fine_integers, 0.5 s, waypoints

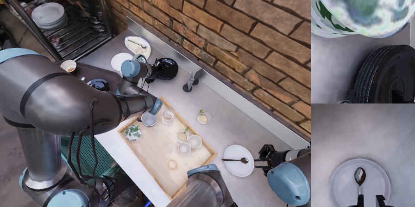R 226 -414 134, 0 0 -100, -99 -11 0, 19. L 682 42 32, 52 -38 -77, 62 -45 64, 52. Camera 165 3 766, 39 5 -92, 13 -99 0
22621,-41416,13431,23437,-20918,-5,1947,68201,4213,3186,22185,11213,4056,5217

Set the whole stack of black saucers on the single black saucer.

22627,-41402,13437,23437,-20922,-16,1972,69747,2970,3243,22163,11199,4086,5228
